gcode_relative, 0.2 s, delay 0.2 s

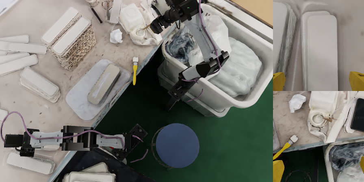R 273 -277 320, 48 -1 -88, 0 -100 2, 94. L 365 590 77, 30 31 -90, 65 -76 -4, 80. Camera -66 243 1260, 19 -19 -96, -72 -70 0

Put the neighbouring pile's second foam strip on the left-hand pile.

T2 G91 G1 X0.1 Y-0.1 Z0.5 A0.1 B-0.2 C-0.1 S80.3
